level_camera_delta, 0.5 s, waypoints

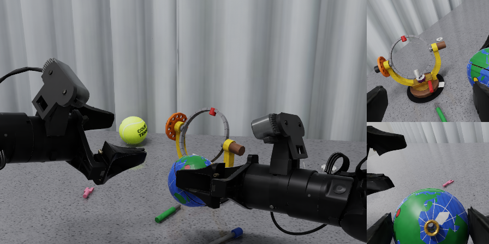R 24 268 554, -82 14 55, 57 32 76, 72. L -89 220 584, 75 22 62, 54 33 -78, 84. Camera 391, 0 32 95, 100 0 0

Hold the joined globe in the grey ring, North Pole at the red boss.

R500500500500500500460 L536523459516535515501
